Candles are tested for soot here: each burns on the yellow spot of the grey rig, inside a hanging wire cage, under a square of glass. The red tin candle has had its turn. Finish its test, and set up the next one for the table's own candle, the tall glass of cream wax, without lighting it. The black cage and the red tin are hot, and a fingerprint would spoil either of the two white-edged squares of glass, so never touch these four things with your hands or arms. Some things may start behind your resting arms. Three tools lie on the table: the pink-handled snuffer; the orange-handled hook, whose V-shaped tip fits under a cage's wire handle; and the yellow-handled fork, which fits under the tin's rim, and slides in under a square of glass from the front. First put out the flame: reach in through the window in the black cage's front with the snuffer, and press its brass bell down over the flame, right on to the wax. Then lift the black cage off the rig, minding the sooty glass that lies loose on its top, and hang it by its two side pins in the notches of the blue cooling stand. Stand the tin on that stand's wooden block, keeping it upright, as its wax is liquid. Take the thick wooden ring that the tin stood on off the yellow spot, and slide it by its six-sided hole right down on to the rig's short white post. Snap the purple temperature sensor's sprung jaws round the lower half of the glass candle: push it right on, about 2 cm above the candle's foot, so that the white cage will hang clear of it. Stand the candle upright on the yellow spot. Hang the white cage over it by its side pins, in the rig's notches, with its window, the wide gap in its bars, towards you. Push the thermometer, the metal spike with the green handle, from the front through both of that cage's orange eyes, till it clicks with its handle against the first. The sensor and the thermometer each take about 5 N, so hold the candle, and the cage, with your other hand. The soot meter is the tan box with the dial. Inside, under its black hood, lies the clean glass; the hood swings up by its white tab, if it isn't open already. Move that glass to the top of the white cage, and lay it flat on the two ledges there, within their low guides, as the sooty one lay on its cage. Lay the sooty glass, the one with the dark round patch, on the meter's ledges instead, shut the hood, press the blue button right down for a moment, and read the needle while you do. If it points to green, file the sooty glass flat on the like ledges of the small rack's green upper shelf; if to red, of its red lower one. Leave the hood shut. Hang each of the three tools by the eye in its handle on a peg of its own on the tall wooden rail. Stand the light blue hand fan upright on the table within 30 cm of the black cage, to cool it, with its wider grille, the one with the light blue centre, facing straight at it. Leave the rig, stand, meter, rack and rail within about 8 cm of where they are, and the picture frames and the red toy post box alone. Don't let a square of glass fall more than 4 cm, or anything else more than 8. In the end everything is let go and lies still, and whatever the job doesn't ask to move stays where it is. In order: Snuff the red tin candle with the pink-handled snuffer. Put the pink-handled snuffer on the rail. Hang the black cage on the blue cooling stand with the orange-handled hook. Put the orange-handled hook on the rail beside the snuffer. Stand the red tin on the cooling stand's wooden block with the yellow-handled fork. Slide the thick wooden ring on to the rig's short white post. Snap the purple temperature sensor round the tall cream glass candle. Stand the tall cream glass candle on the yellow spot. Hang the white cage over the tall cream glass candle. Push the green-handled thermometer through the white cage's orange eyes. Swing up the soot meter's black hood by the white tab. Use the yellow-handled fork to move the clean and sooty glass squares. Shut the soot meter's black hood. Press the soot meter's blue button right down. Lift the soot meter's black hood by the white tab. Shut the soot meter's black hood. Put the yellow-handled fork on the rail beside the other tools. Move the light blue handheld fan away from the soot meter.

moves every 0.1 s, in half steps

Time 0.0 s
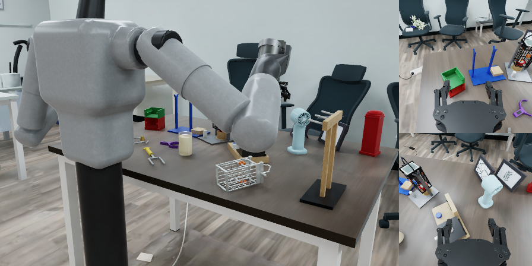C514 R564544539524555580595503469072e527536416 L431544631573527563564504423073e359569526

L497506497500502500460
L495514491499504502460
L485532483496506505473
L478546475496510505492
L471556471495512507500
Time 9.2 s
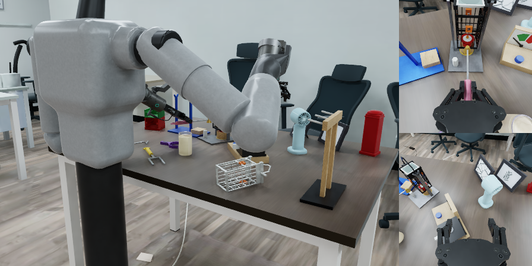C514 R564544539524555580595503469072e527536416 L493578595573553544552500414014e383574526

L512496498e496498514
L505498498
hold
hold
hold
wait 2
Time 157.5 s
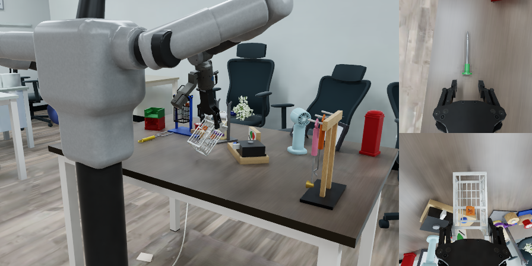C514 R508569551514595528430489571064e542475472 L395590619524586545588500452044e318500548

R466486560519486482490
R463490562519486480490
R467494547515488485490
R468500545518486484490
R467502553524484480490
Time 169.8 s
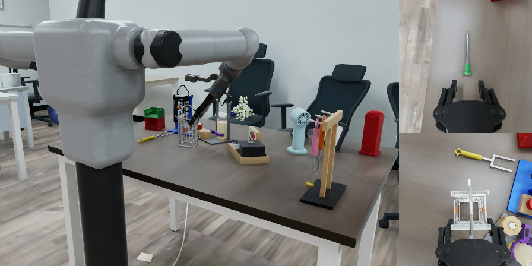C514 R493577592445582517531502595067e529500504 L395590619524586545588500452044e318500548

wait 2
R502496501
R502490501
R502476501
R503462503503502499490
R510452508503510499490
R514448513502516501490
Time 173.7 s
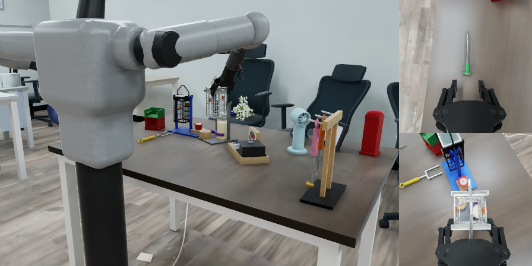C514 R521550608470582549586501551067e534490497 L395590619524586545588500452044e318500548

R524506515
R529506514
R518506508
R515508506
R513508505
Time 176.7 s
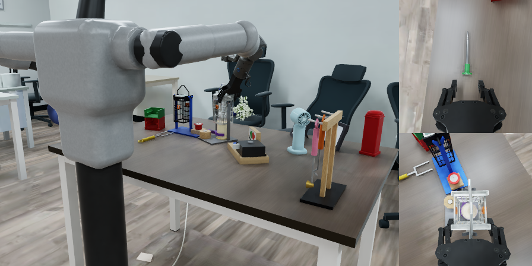C514 R529559613470582548586501551067e529495504 L395590619524586545588500452044e318500548

R499520497
R500514500
R500514500
R500514500
R500510500
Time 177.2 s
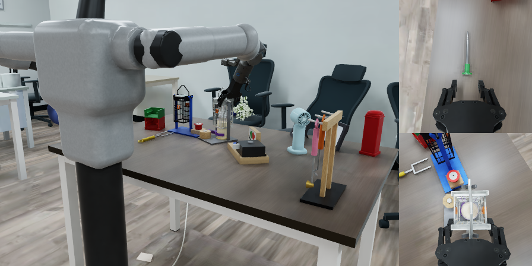C514 R529563612470582548586501551067e529497504 L395590619524586545588500452044e318500548

R498506499
R499506497
R499506497
R500504500
hold
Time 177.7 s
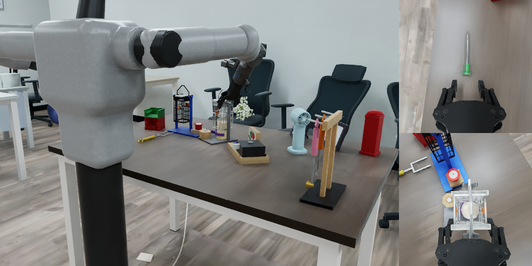C514 R529565612470582548586501551067e530498503 L395590619524586545588500452044e318500548

hold
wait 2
L501506503
L502512505
L505524509
L507532509
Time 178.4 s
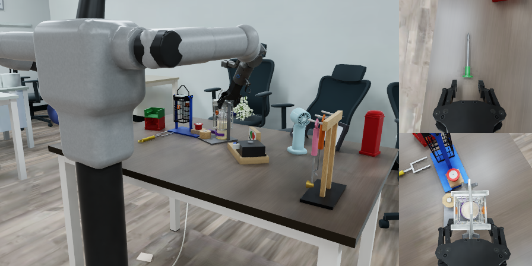C514 R529565612470582548586501551067e530498503 L395592621524586545588500452044e319500550

L505524504
L503522503
L504522506
L504522506
L503518503
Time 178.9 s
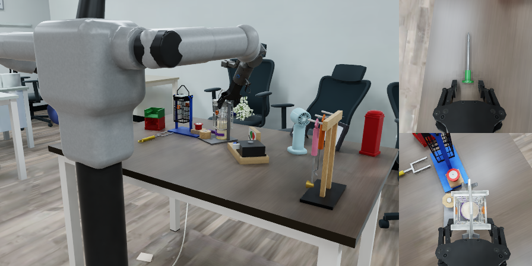C514 R529565612470582548586501551067e530498503 L396597622524586545588500452044e321501554

L501512503
L502512501
L503514503
L503514503
L502510501
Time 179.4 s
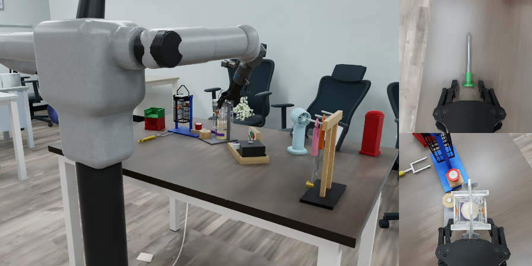C514 R529565612470582548586501551067e530498503 L397600623524586545588500452044e322502556

L502508501
L502506501499500502460
L500504500499500502460
L501502498500500500471
L501502498500500500478
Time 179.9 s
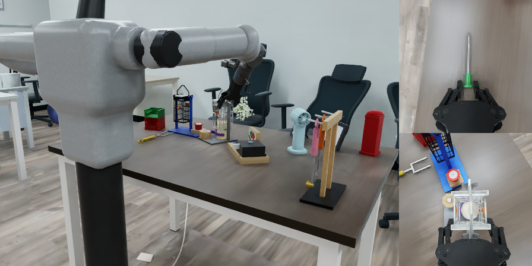C514 R529565612470582548586501551067e530498503 L397600623524586545588501453024e322502557

L501502498500500500478
L501502498500500500478
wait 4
L499496497
L499492497
L504478500
L511466500
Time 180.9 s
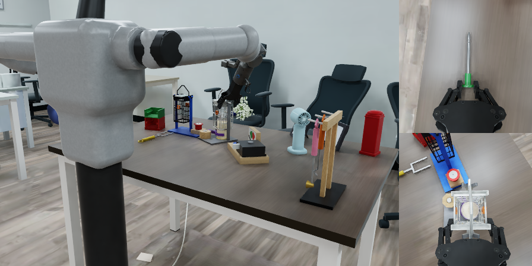C514 R529565612470582548586501551067e530498503 L397598622523586545588501453024e322502557

L531456498501506498490
L547454492501508498490
L561460489503510497490
L572470485503512497490
L563478483501510498490
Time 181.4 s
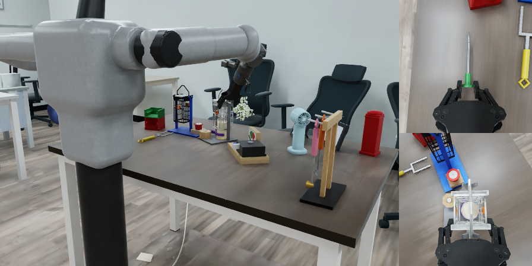C514 R529565612470582548586501551067e530498503 L409590619527586543585500447024e324502560

L565480484502510496490
L570480484503512497490
L575480482503512497490
L548486490501508498490
L548486490501508498490
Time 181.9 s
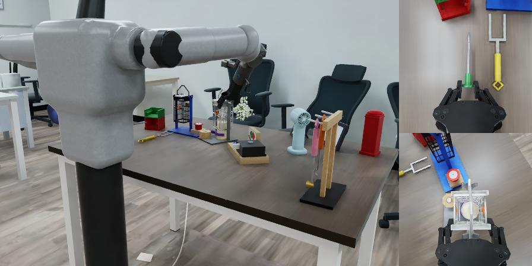C514 R529565612470582548586501551067e530498503 L424587615532585542580500440024e330503567

L560484486503510499490
L574480483503512497490
L548486490502508496490
L546486489502508496490
L560484486503508499490
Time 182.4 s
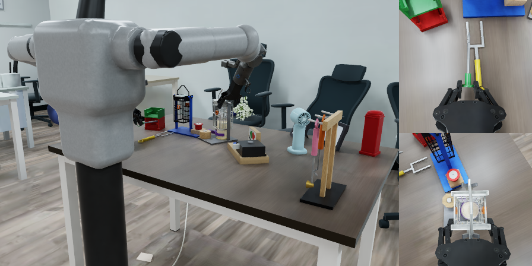C514 R529565612470582548586501551067e530498503 L437584611536584540575500434024e337504574

L574480483503510499490
L547484492502508496490
L546486493502508496490
L558484490503508499490
L574480483503510497490
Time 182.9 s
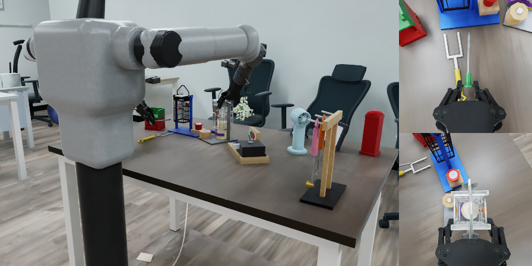C514 R529565612470582548586501551067e530498503 L452581607540584538569500428024e348505581

L547484492502506496490
L545486491501506498490
L559484488503510499490
L574480483503512497490
L544486493501506498490
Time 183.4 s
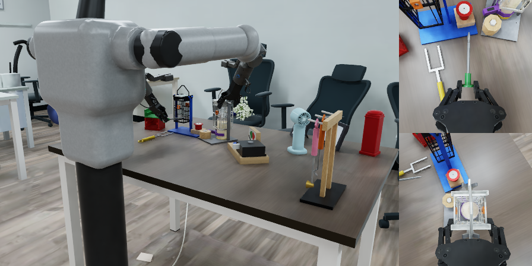C514 R529565612470582548586501551067e530498503 L465579603543583536564500423024e359506586

L545486491501506498490
L559484488503510499490
L573480481503512499490e557510515
L545486491501506498490e534510508
L546488489499506497490
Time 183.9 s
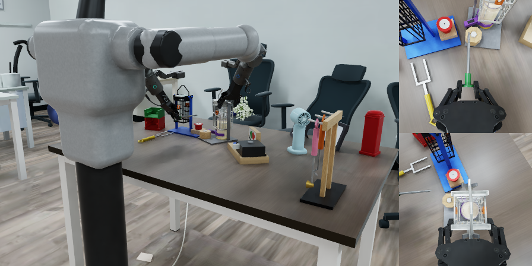C514 R529565612470582548586501551067e530498503 L478576599546582533558500419024e370507589

L552488489501508498490
L557484487502508496490
L537488494501506498490
L530490495
L531490498501504498490
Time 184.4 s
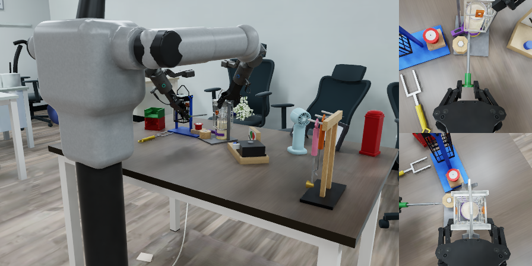C514 R529565612470582548586501551067e530498503 L488574596549582531554500416024e378507590

L529490499
L523492501
L520492500500502500490
L513492499
L514492502
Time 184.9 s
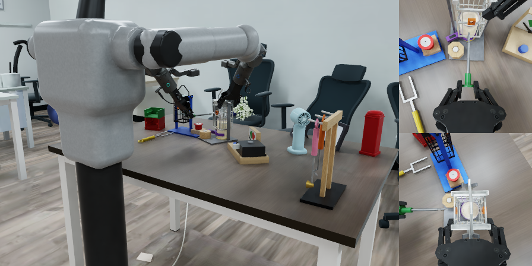C514 R529565612470582548586501551067e530498503 L493573596549582530552500415024e382506591

L516494504501502498490
L516494504
L511494505
L510494502
L506494502
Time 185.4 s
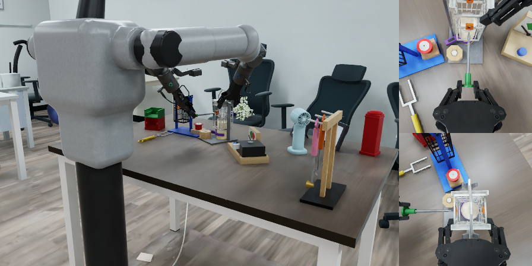C514 R529565612470582548586501551067e530498503 L495573597550581530552500414024e384506591

L504496502
L504496502
L502496501
L502496501
L502496501
L502496501
L502496501
L502496501
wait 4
L502500501
hold
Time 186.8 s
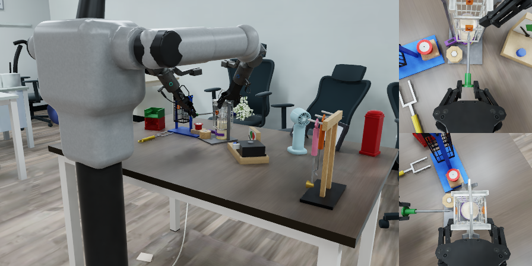C514 R529565612470582548586501551067e530498503 L495572597550581530551500414024e384506591

L505500504
L507500503
L508500506
L511500505
L510498506
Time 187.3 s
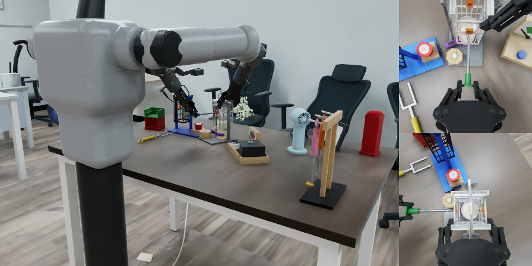C514 R529565612470582548586501551067e530498503 L497573598550581530552500414024e386506591

L509498504
L507500505
L506500502
hold
hold
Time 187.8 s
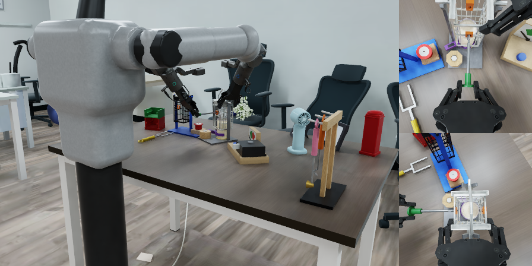C514 R529565612470582548586501551067e530498503 L498572599550581530551500414024e387506591

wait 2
L504500502
L505500504
L512500507
L520500510
L526500515
